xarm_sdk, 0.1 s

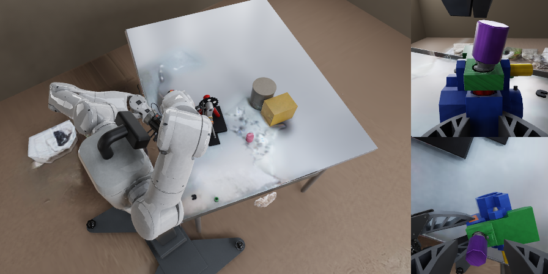R 256 89 209, 7 12 -99, 0 -99 -12, 41. L 253 112 119, 26 -93 -25, -97 -25 -4, 25. Camera -6 -449 1199, 30 41 -86, 81 -59 0
right.set_servo_cartesian([255.7, 89.0, 208.7, -172.8, -3.9, -0.6])
right.set_gripper_position(389)
left.set_servo_cartesian([253.2, 111.5, 118.8, -171.5, -75.4, -83.5])
left.set_gripper_position(238)

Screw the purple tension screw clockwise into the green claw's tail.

right.set_servo_cartesian([252.3, 90.9, 202.6, -174.0, -6.3, -0.5])
right.set_gripper_position(396)
left.set_servo_cartesian([253.1, 111.4, 118.9, -171.4, -75.4, -83.5])
left.set_gripper_position(0)
